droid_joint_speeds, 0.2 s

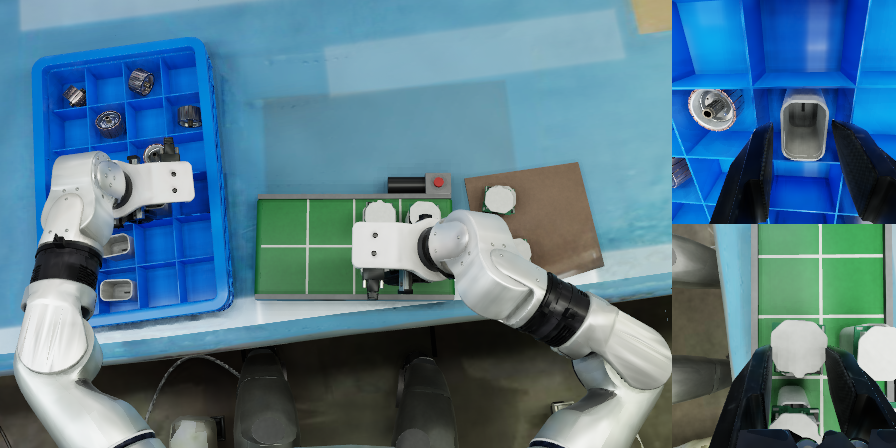R joints -68 -52 54 -17 31 57 55, 263 -37 92, -1 49 -87, 100 1 -1, 33. L joints -74 59 -82 47 -18 2 -65, 347 268 47, 11 -7 -99, -99 -13 -10, 37. Camera 159 -10 859, 19 4 -98, 2 -100 -3

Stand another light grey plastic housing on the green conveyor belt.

[-0.01, 0.00, 0.01, 0.01, 0.00, -0.01, 0.01, 0.73, 0.00, 0.00, -0.01, 0.00, 0.00, 0.00, 0.01, 0.55]
